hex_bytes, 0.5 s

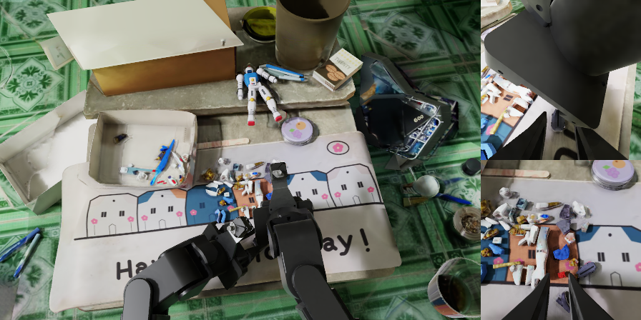R 65 754 297, -10 77 63, 99 -1 17, 20. L 28 752 232, 73 50 47, 54 -1 -84, 30. Camera 787, 0 88 47, 100 0 0

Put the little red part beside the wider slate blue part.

8008007FD800800800CE47E380C80A7EA7F6800B46
